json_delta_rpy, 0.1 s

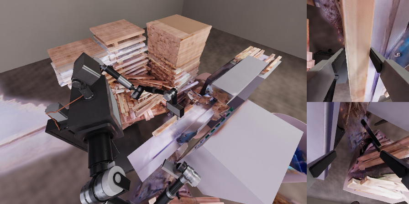R 310 -432 54, -6 1 -100, 64 -77 -5, 82. L 524 -75 75, 10 -22 -97, 32 -92 24, 40. Camera 184 -451 930, 20 56 -80, 94 -34 0

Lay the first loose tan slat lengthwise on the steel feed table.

{"left": {"position": {"x": 2.9, "y": -18.7, "z": -5.0}, "rotation": {"roll": -0.2, "pitch": 0.4, "yaw": 0.0}, "grip": 0.31}}
